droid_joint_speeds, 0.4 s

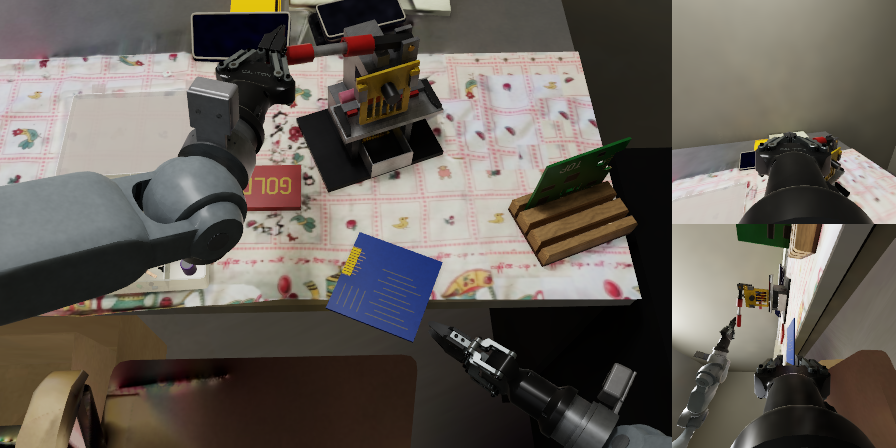R joints -9 23 -87 98 145 10 -50, 395 -143 20, 67 73 -14, -6 -13 -99, 30. L joints 142 53 -93 -100 -99 -18 -42, 706 38 274, 94 -30 -18, -31 -95 0, 2. Camera 111 13 876, 47 -3 -88, -7 -100 0

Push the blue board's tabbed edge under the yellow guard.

[-0.20, 0.21, 0.03, -0.31, 0.08, -0.09, -0.46, 0.72, 0.00, 0.00, 0.00, 0.00, 0.00, 0.00, 0.00, 0.97]
